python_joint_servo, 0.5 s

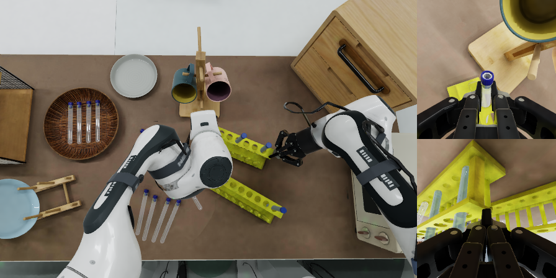R joints 1 17 0 -109 38 103 53, 534 -205 104, -27 60 -75, -92 -40 1, 0. L joints -28 22 -7 -104 38 142 -112, 645 49 122, 50 12 -86, 70 -63 32, 15. Camera 464 36 897, 16 -3 -99, -1 -100 2
right.servo_j([0.020, 0.291, 0.008, -1.903, 0.668, 1.806, 0.933])
right.gripper.move(0.000)
left.servo_j([-0.494, 0.383, -0.127, -1.810, 0.671, 2.474, -1.953])
left.gripper.move(0.015)

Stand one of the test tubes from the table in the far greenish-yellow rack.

right.servo_j([0.022, 0.326, 0.010, -1.888, 0.657, 1.812, 0.915])
left.servo_j([-0.594, 0.422, -0.092, -1.702, 0.804, 2.262, -2.002])
left.gripper.move(0.000)
